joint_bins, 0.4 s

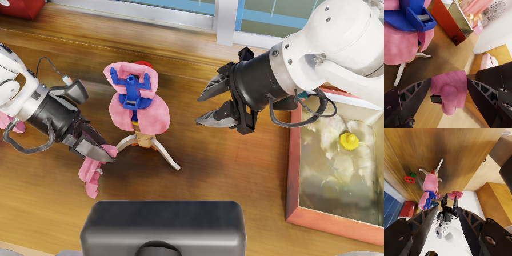R joints 53 -29 -41 -122 -96 -30 -42, 325 -32 351, 5 71 -71, -100 7 0, 44. L joints -42 -27 61 -104 -84 38 -59, 307 163 203, -25 -68 -68, -71 -35 61, 69. Camera 0 -25 854, 49 2 -87, 2 -100 -1

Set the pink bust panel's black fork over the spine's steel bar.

121 131 123 135 102 156 102 140 133 132 123 124 93 139 148 88
